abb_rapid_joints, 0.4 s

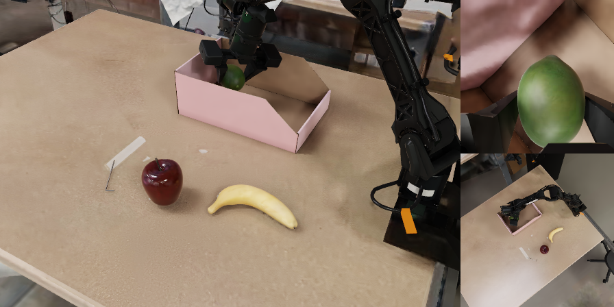R joints -25 133 100 -39 -7 18, 469 -196 71, 31 -2 -95, -64 -75 -20, 57. Camera 9 638 607, 38 -68 -63, -87 -49 2
MoveAbsJ [-25.1,133.4,99.9,-39.2,-7.4,18.1], vmax, fine, tool0;
g_MoveTo 57.2;

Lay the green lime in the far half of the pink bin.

MoveAbsJ [-24.6,136.4,99.2,-35.2,-6.6,20.6], vmax, fine, tool0;
g_MoveTo 44.1;
